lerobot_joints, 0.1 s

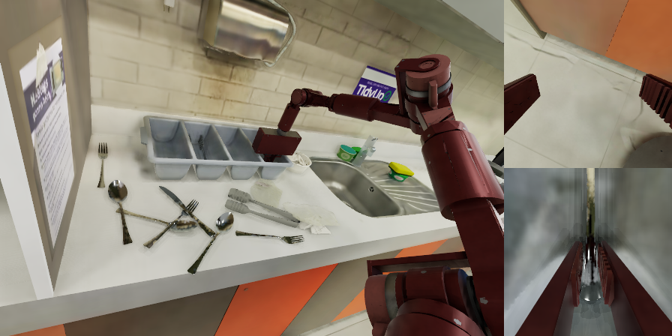R joints 57 44 -71 -52 136 69 11, 600 -756 30, 9 -5 -99, -43 -90 1, 13. L joints 74 89 -77 -82 10 45 -16, 483 391 -438, 53 -1 -85, -3 -100 0, 92. Base. Head -49 40. Camera 206 -34 491, 45 -73 -51, -70 -65 30
{"right_j1.pos": 57.1, "right_j2.pos": 44.5, "right_j3.pos": -70.5, "right_j4.pos": -52.4, "right_j5.pos": 135.6, "right_j6.pos": 68.7, "right_j7.pos": 11.0, "right_grip.pos": 14, "left_j1.pos": 73.9, "left_j2.pos": 89.5, "left_j3.pos": -77.0, "left_j4.pos": -82.4, "left_j5.pos": 9.8, "left_j6.pos": 44.8, "left_j7.pos": -16.1, "left_grip.pos": 100, "forward.pos": 0.0, "left.pos": 0.0, "turn_left.pos": 0.0, "pan.pos": -48.8, "tilt.pos": 40.0}

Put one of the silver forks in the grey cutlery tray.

{"right_j1.pos": 57.1, "right_j2.pos": 44.4, "right_j3.pos": -70.5, "right_j4.pos": -52.4, "right_j5.pos": 135.6, "right_j6.pos": 68.9, "right_j7.pos": 10.4, "right_grip.pos": 31, "left_j1.pos": 73.9, "left_j2.pos": 89.5, "left_j3.pos": -77.0, "left_j4.pos": -82.4, "left_j5.pos": 9.8, "left_j6.pos": 44.8, "left_j7.pos": -16.1, "left_grip.pos": 100, "forward.pos": 0.0, "left.pos": 0.0, "turn_left.pos": 0.0, "pan.pos": -48.7, "tilt.pos": 40.0}
